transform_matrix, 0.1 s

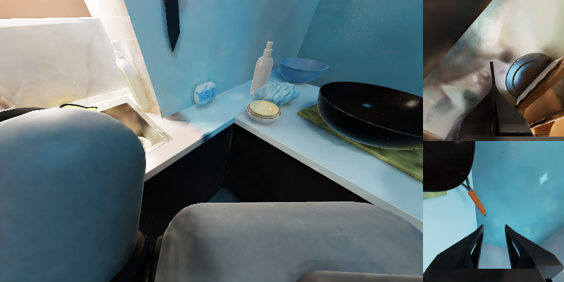R 215 -536 236, 49 -86 -13, 19 -4 98, 41. L 331 618 -186, 15 -7 -99, 3 -100 7, 0. Base. Camera 63 61 311, 70 -1 -72, -1 -100 0
right matrix: 0.850 0.191 0.490 0.215 0.505 -0.038 -0.862 -0.536 -0.146 0.981 -0.129 0.236; gripper: 0.041
left matrix: 0.988 0.029 0.154 0.331 0.039 -0.997 -0.065 0.618 0.151 0.071 -0.986 -0.186; gripper: 0.000
base: 0.000 0.000 0.000

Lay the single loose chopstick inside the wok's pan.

right matrix: 0.851 0.191 0.489 0.215 0.504 -0.039 -0.863 -0.537 -0.146 0.981 -0.130 0.236; gripper: 0.042
left matrix: 0.986 0.028 0.165 0.335 0.039 -0.997 -0.062 0.620 0.163 0.067 -0.984 -0.182
base: 0.000 0.000 0.001
